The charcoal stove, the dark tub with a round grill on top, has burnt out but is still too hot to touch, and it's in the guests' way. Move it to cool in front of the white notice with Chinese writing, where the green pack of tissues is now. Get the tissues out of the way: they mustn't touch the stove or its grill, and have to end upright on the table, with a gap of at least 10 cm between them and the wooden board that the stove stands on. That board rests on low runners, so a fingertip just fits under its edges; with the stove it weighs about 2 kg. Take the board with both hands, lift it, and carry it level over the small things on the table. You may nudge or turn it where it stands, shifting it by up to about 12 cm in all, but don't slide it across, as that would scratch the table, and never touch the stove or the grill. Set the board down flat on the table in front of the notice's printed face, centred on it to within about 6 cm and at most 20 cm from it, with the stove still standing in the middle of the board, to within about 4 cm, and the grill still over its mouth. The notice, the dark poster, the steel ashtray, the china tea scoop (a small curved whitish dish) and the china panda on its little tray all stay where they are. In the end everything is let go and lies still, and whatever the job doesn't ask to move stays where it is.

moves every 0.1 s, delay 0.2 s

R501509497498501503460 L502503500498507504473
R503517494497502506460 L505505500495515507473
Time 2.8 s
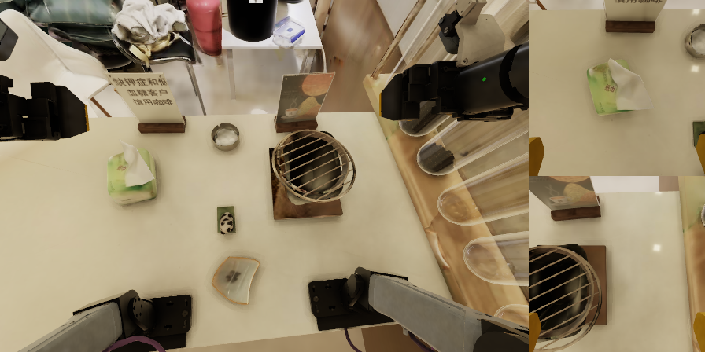C565 R565567313495588548600502508093 L427566300497588547600500508093

R502525491496502508460 L507508500493521510485
R503523491498502510460 L509509500491525511500
R501518491500501510460 L510508497491526512500
R500516492501501510475 L510507495491527513500
R499518493501500510493 L510506494491528513500
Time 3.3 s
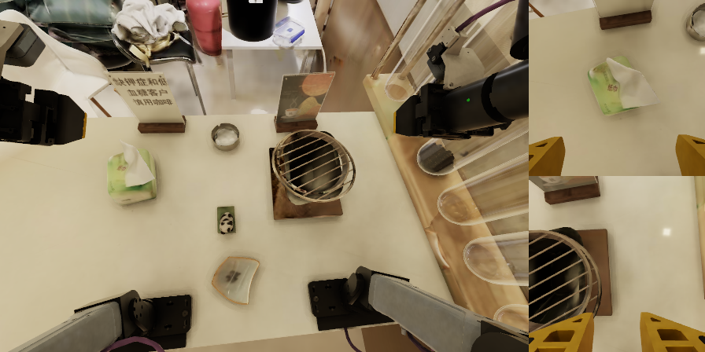C565 R567578309489591539599511502007 L429570301497591541599509488067

R498519493501500510500 L510506494491528514500
R498519493501500510500 L509507494490528513500
R497519493501500510500 L509507494490528513500
R497519493501499511500 L508507494490527513500
R497519493501499511500 L508507494490527514500
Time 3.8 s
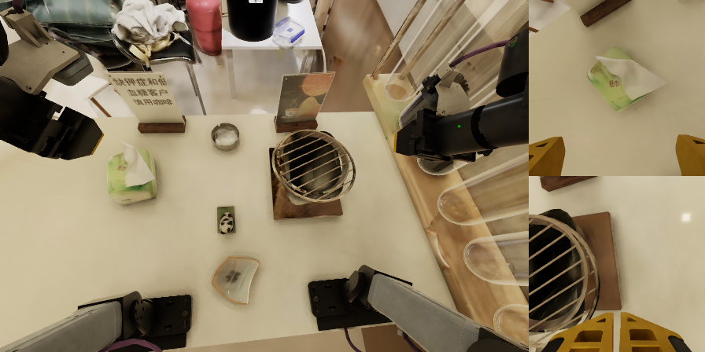C565 R568588305480591535597523497000 L432573301495594534587521456067

R496519493500500511500 L508508494489527514500
R495519492500500511500 L507510493489527514500
R494520492500500511500 L506512492488527513500
R494521492500500511500 L506513492488527513500
R493521492500500511500 L506516491487527513500
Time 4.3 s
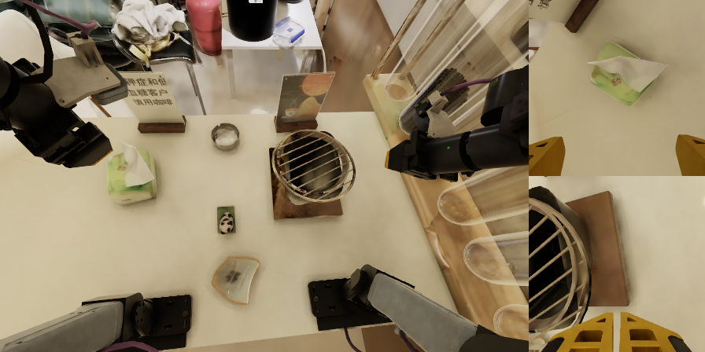C565 R569598301469590531593535492000 L436576302489595529565529430067

R493521492500500511500 L507518491486527514500
R492522493499500511500 L506519491486527514500
R492523493499500511500 L505519492487527514500
R492524494498501512500 L504520493488527514500
R492526494498501512500 L504521496488527514500
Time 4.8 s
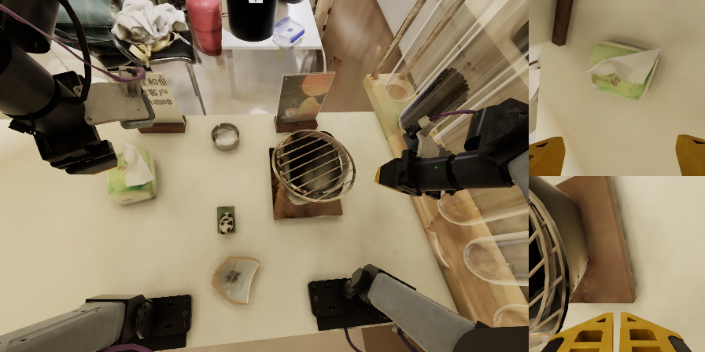C565 R567608297461587528589544487000 L439582301483596522536527410067

R492526495498501512500 L505522499490527514500
R492526496498501511500 L504522500491527513500
R493526497498502511500 L504528501491527513500
R493526499498502510500 L503531501491527513500
R494523500498502509500 L502537502493524512500
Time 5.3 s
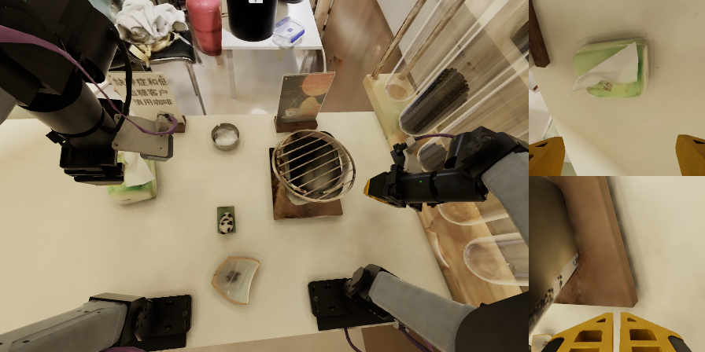C565 R566620295452584524583553482000 L441591299474595516502517401067

R494519501499502508500 L500540502495521510500
R495517501499502508500 L499541503497518509500
R495511500500502507500 L500526505500514506500
R495512500499502507500 L501525506501513506500
R494513500499502507500 L501528506501513506500
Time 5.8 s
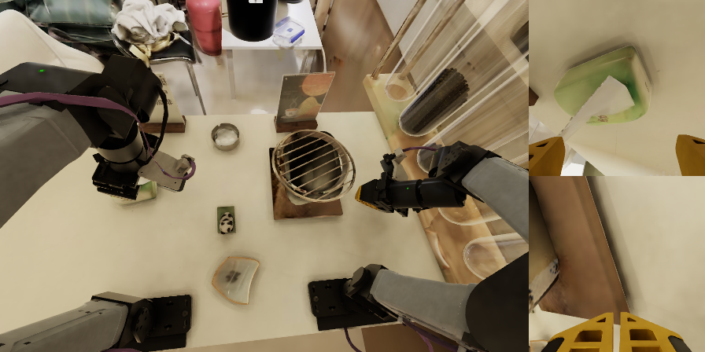C565 R565629295448582523580557478000 L441609298467594513478506403067

R494515500498503507500 L500536502499513506500
R494512499497503507500 L500529502498511505500
R494510499498503506500 L500525505499510505500
R494508500498503506500 L501523505499509505500
R493508498497503507500 L501524502498509505500
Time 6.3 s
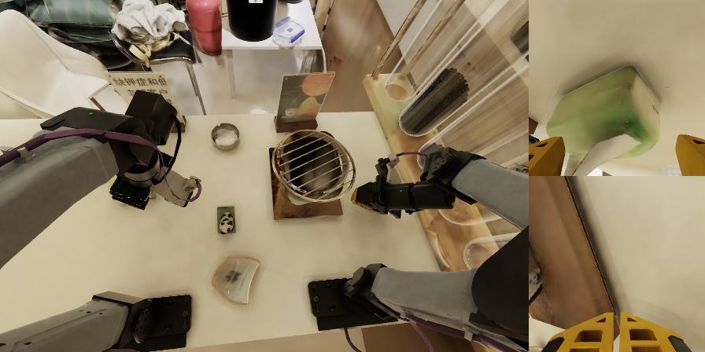C565 R565634296446581522578558478000 L441620298465592516467504406067

R493507498497503507500 L500521500497508504500
R493506497497503507500 L500516501498507504500
R493504497497503506500 L500513500498506503500
R493503497497503506500 L500512499497506503500
R493503496497503506500 L500512498497505503500
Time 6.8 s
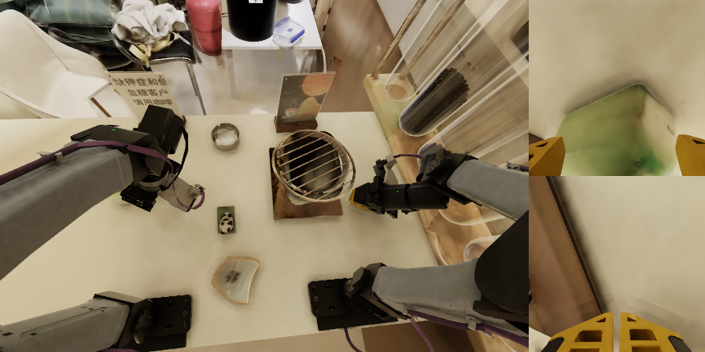C565 R566637296445581522577559476000 L441628299463591519461503408067

R492504496497502507500 L500512497496505503500
R491504495497502507500 L500513496496505504500
R492503495497502506500 L500510496496505503500
R492501495498502506500 L500507495497504503500
R492500495498502506500 L499504495497503503500
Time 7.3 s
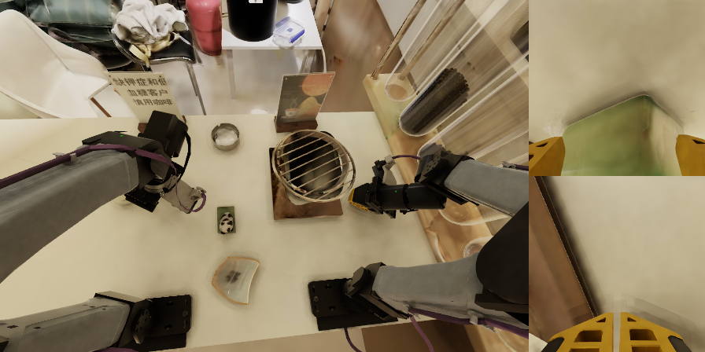C565 R566638297445581522577559476000 L442631300463591520458502409067

R492499495497502506500 L499503495497503503500
R492499495497502506500 L499503495497503502500
R493499495497502505500 L499503494496503502500
R494499495497501504500 L499502495497502502500
R496499496498501503500 L500501496497501502500
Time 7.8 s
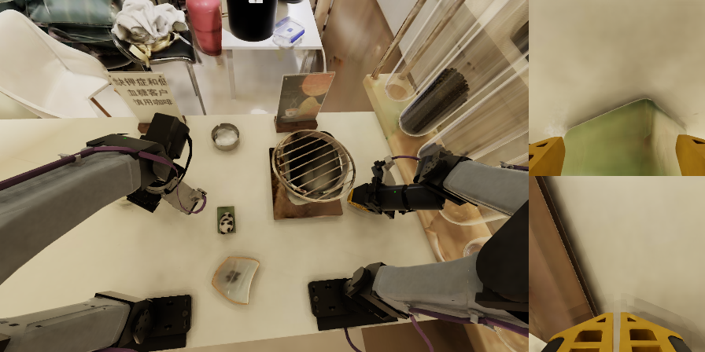C565 R565639297443579523575561475000 L441632300462591520456502410067

R497499496498501502500 L500502496
R498499496 L499501496
R498500497 L499500496
R499499498 L499499497
L499499497
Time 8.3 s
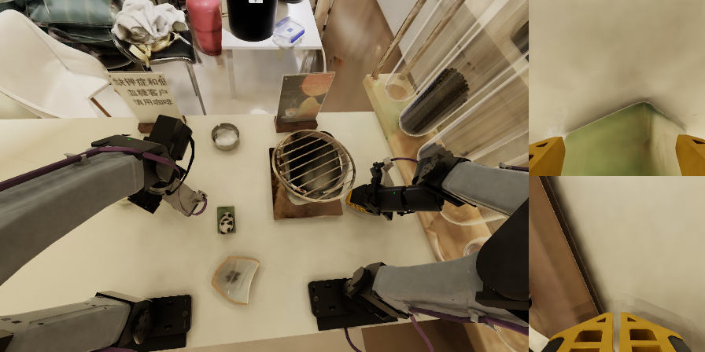C565 R564639296442578522573562473000 L442633300461590519455500411067

L499499497
hold
hold
hold
hold
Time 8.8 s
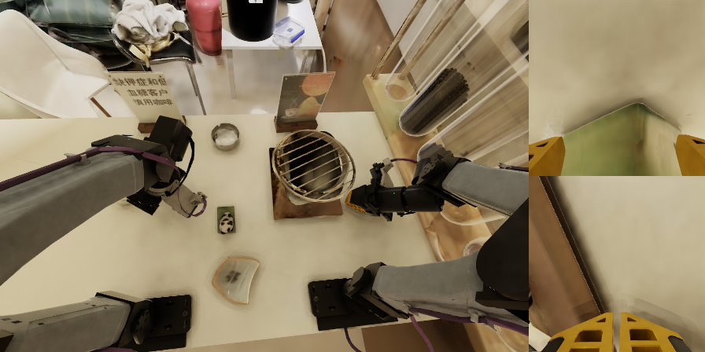C565 R564639295441578522573562472000 L441633298461590518455498411067

L500499502
L500499502
L500499502
L500499502
hold
R497500500 L502498504503493502490
R493500500 L504497506505486505490
R490500500 L506496509506480508494
R490499503 L506497509506477510500
R490499505503499499500 L502497508506475511500
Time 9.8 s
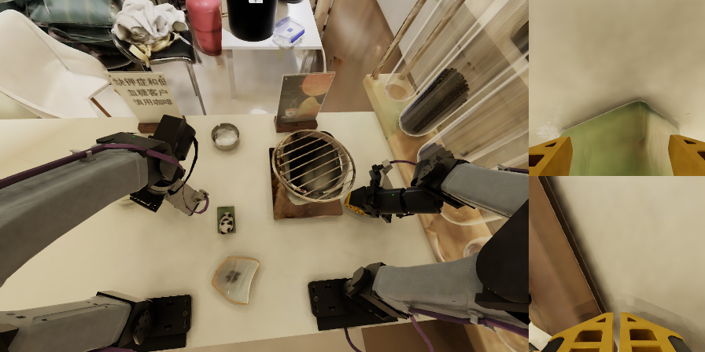C565 R562639294441578521572563470000 L443632300457588517462499407057

R492499507503499499500 L499497507506473511500
R491499505504499500500 L496497508506473512500
R488499502504499501500 L494498509506473512500
R485500499504499503500 L489500513506474512500
R484500497503499504500 L485502516505474513500
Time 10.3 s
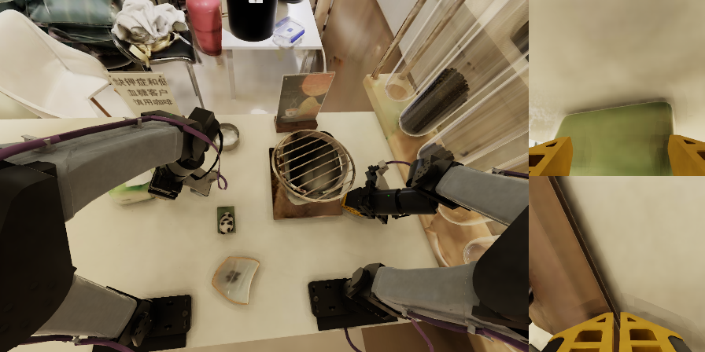C565 R560639293442579521573561470000 L444632307443582508491504400057

R482500496503499505500 L476503515504476512500
R482499496503498505500 L467503512503478511500
R481498496503498506500 L461500501501484509500
R482498497503498506500 L463498495500489506500
R482498497504499506500 L461499492499494504500
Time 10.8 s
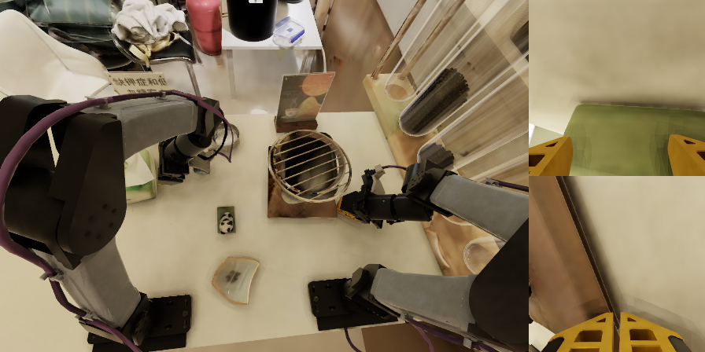C565 R556639291441577523571564470000 L437634315434575497518511402057

R482498497504499505500 L457500490498496503500
R485498499504499505500 L461500491498498503500
R486497501504498505500 L460496495501499502500
R486498501504499505500 L460493499503500501500
R486497501504498504500 L465492501504501501500
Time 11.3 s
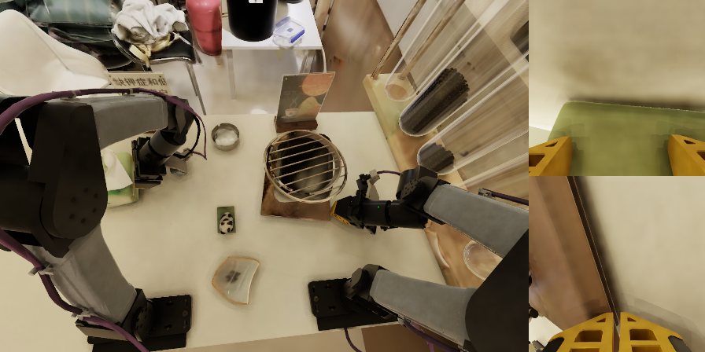C565 R552639288438575524569566470000 L422636311432572487527508404057

R485497501504499504500 L461493500503500502500
R485497502504500503500 L460494499503501502500
R487497502504501503500 L465495499503501501500
R487497503504501503500 L461494497503501502500
R487497503504501503500 L459493499503501502500
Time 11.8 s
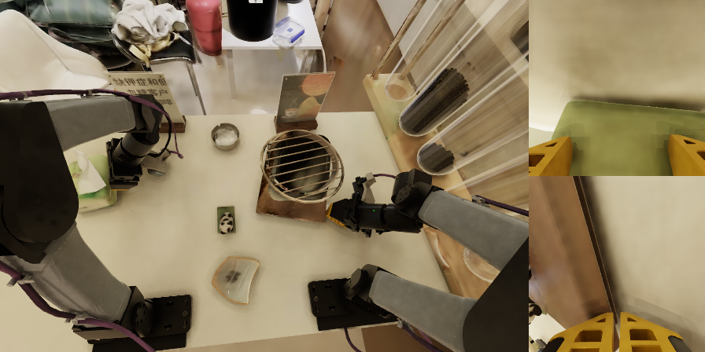C565 R548639286437574525567568470000 L408635309433573484531508405057

R488497504504501503500 L464494499503501502500
R488497504504501503500 L461494498503500502500
R488497504504502503500 L459494497503501503500
R488497505504501503500 L464493498503501503500
R487497505504501502500 L461493497504501503500
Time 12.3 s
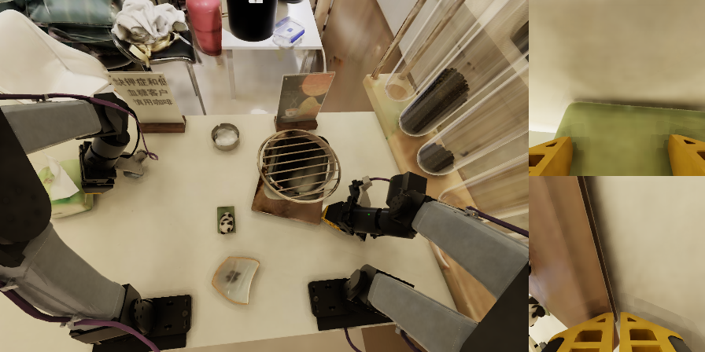C565 R545639285437573527566568468000 L394636307434573482534507406057

R488497506504502502500 L459492497504500503500
R489496506505501502500 L463492498504501503500
R490496507505502502500 L460492497504500502500
R489496507505502502500 L459493498504501502500
R490497507505501501500 L464493501504501502500
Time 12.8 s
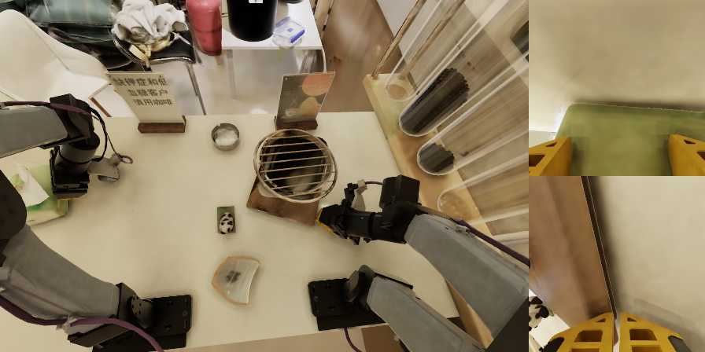C565 R542639284437573529564569465000 L380636302435573479537507407057

R490497508505502501500 L460493502505500502500
R490497509505502501500 L457494503505500502500
R491497509505502501500 L461496504505501502500
R492496510505502500500 L459500501504500502500
R493496511505503500500 L461504501503501501500
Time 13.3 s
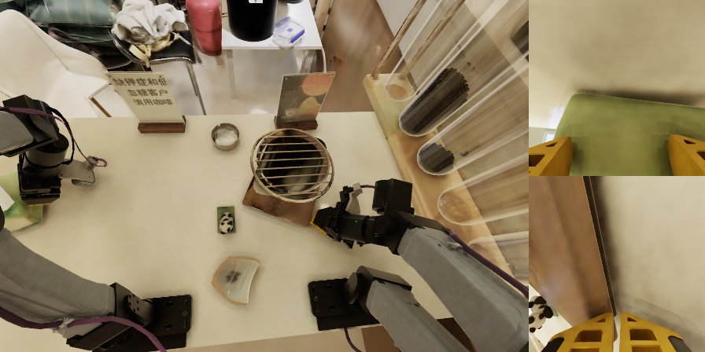C565 R538639282437572530562569463000 L365633298435572477541508409057

R493496511506502499500 L462504502503501501500
R493496511506503499500 L478502507504502501500
R493496512506504498500 L494500513504502501500
R494496513506504499500 L506499518504503501500
R496496514507504499500 L510498519504503501500
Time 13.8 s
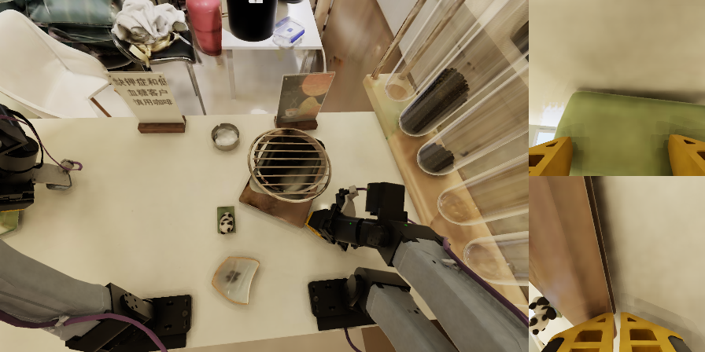C565 R535639281438572531561569461000 L356633295436572475543507410057

R497496515507503499500 L510497518504502501500
R498495515508502498500 L508496514504500501500
R498494516508501498500 L507495511503499501500
R498493516508501498500 L507495510503499501500
R498493516509501499500 L508495509
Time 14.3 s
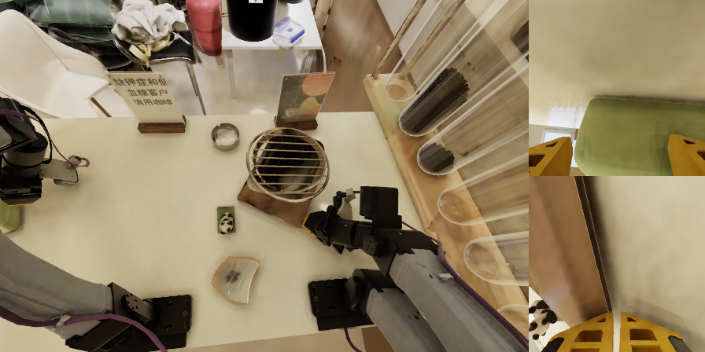C565 R533640280439573532559568457000 L359633299435573477541508409057

R498493516509501499500 L509495508
R498493516510500499500 L505495507
R498493517510499499500 L502495506503499502500
R499493517510499498500 L500494505503499502500
R499493517509499498500 L499494505503499502500
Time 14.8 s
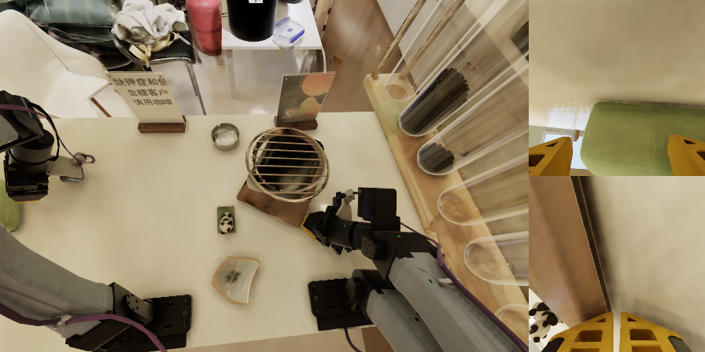C565 R533640280440573532559568455000 L362633300436573478541508409057

R499493516509499499500 L499494505502500502500
R500493516509500499500 L499494505502500502500
R501493515508500500500 L499495505
R500493512507500500500 L499495504
R500494509505500500500 L499496502
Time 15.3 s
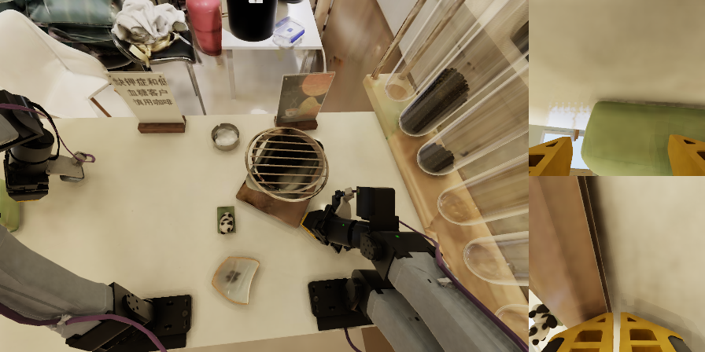C565 R533640282441573534560568458000 L362632301435573478541509409057

R500495506504500500500 L499497501
R499496504 L499497500
R499497503 L499498501
R499497502 L499498501
R499498501 L499498501
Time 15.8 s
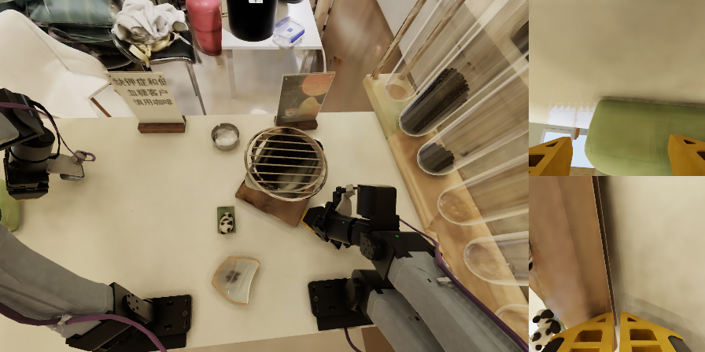C565 R533639284441572537560569461000 L362632301435573478541510409057

R499498500 L499498501
L499498501
L500498501
L500498501
hold
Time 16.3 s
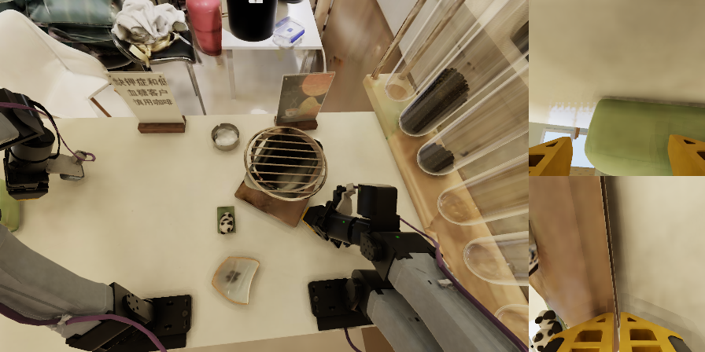C565 R533638284441571538560570462000 L362632301435573478541510409057

L499498501
R496500498 L515497500502496495460
R492500497 L530497499504493490460
R492500497498501500500 L536498497504492488462
R493502498498504500500 L545501494503490483483
R494504499498507499500 L550504490502488480500
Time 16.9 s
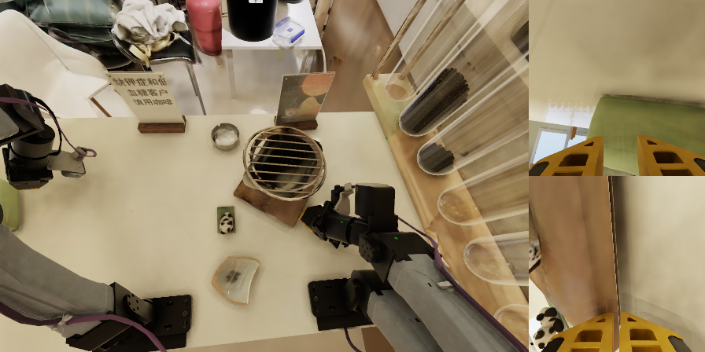C565 R531638284440571537561571464000 L367629303437575479545513411005

R495505499498507499500 L547506489501489481500
R496506499498508499500 L551506487501488479500
R497507500497509498500 L554504486501487478500
R498508500498509498500 L549503487501488480500
R498509500498509497500 L552502487501488479500
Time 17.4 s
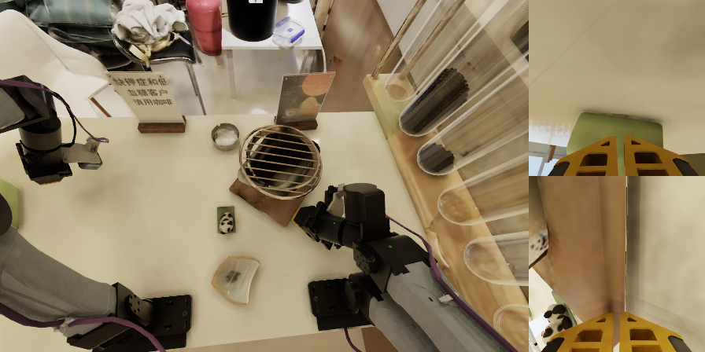C565 R526636283441570539559571462000 L381629303453585477556509418000

R499510500497511497500 L555502487501487478500
R501511500497510496500 L550502488501488479500
R517508500497505496500 L553502488501487478500
R532504500497500495500 L556501487501487477500
R535503497497497495500 L552502487500488479500
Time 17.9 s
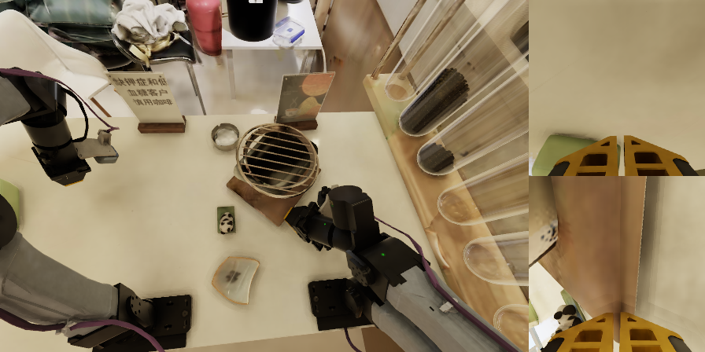C565 R522635284441569542556572460000 L396627302471593478567503426000

R527503496496487495500 L556502485499488478500
R519505496496480496500 L559504482498487476500
R515508497495480497500 L555506480497488477500
R514508499496478498500 L558505481497487476500
R513504501498477499500 L560503482497487475500
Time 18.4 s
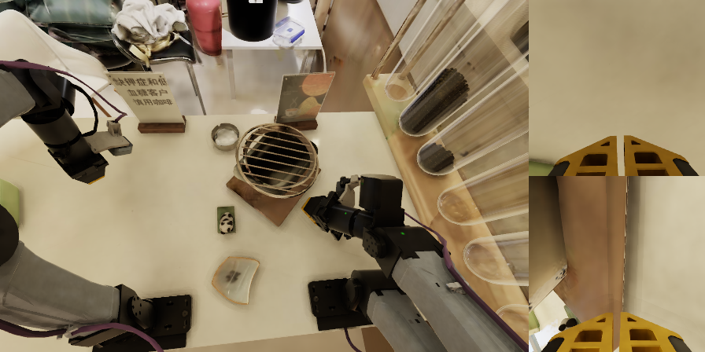C565 R534634290442571539559570461000 L411625303490598483575496434000

R512502502498480499500 L555503483497488477500
R512503501498479500500 L557502482497487476500
R512504498496479500500 L559501482497486475500
R512506495494482501500 L555501483497488477500
R513505495494481501500 L556500486498488476500
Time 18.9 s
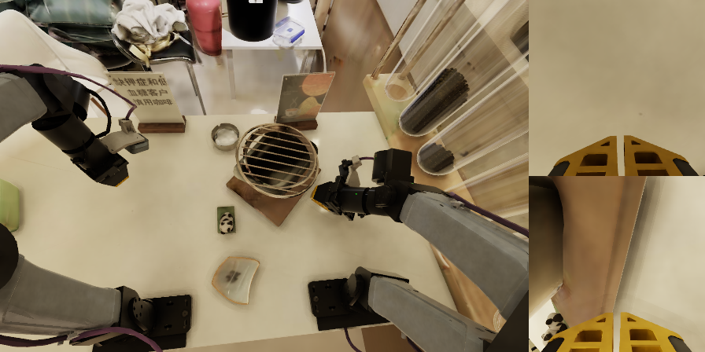C565 R540634299436571528568570478000 L427624301510599488581485443000

R513504494493481502500 L558500488499487475500
R511504493492483502500 L552501489499487477500
R511503492491482502500 L554500493500487477500
R511503490490481503500 L555499497502486476500
R511504489489483503500 L550500497502487478500
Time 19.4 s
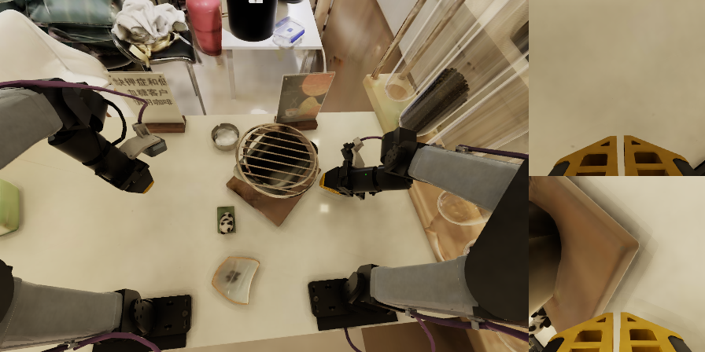C565 R546634307433572518573569494000 L443623297530595492583470452000

R513504488488483502500 L552498498502487477500
R514503486487482502500 L553497500503486476500
R513504485487484502500 L549498500502488478500
R512505485486483501500 L551497500502487477500
R509505483485482501500 L552496502503486476500
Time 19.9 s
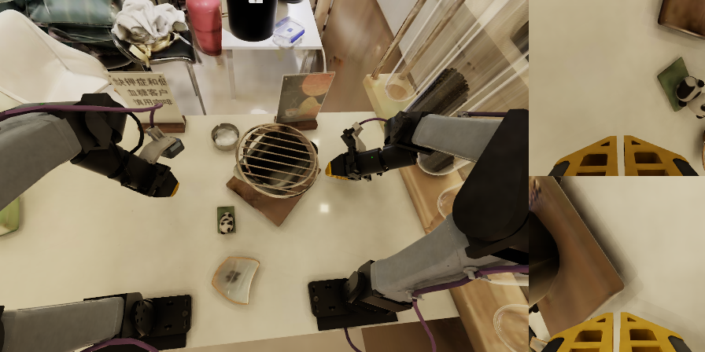C565 R552634317431572507573568511000 L460622295547588501582457461000

R507504484485483502500 L547496501502488477500
R501505485484483502500 L548500503503488477500
R495506484483483502500 L548504506503488477500
R491507485483482502500 L548507504503489478500
R491506478483486502500 L535502506502492482500
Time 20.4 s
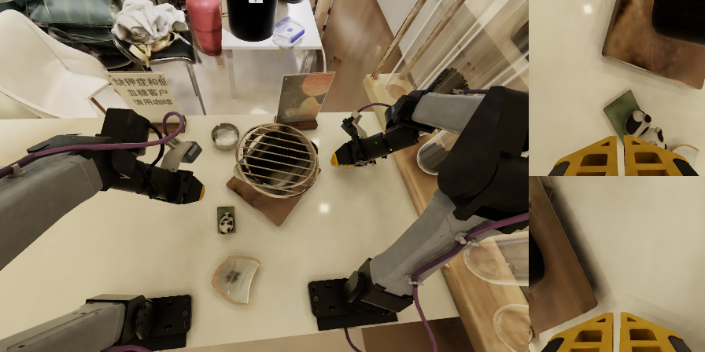C565 R555635324433574497572566523000 L475623294561579512578445471000

R490505476483489502500 L525504510503494485500
R489505475483491502500 L519508511503496487500
R488506479483491502500 L518514505502499489500
R488507478483491502500 L517516501501500490500
R491507476483493502500 L515515501500501491500
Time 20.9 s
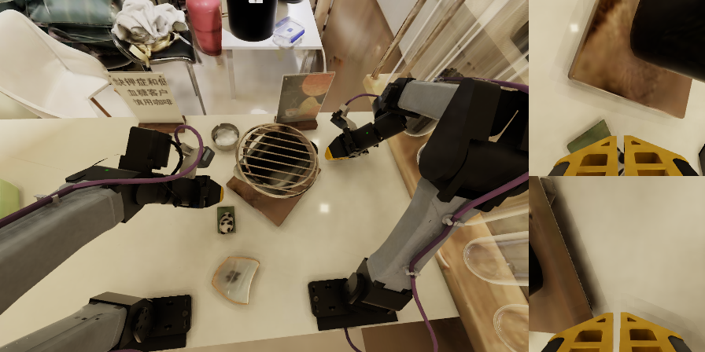C565 R551636328434575489569565532000 L483626295567572520574438476000

R494506475483494501500 L513514500500502492500
R495505475484494501500 L512513499499502492500
R495505476484494501500 L512513497499502493500
R495506475483494501500 L512514495499502493500
R495507475483494501500 L511513495499503493500
